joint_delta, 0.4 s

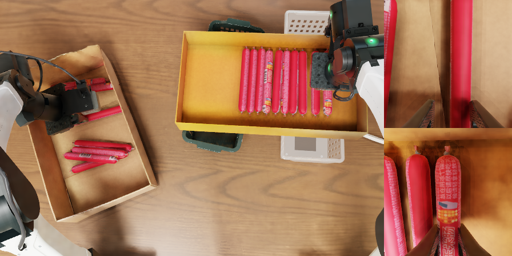R joints 8 113 89 -54 2 9, 418 -213 118, 22 -2 -97, -6 -100 0, 16. L joints 22 119 79 -51 21 98, 363 340 34, 12 -33 -94, -96 -27 -2, 30. Camera 144 -3 875, 21 9 -97, 2 -100 -9

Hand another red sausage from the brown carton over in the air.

R500508507496500500494 L500525504497503501499
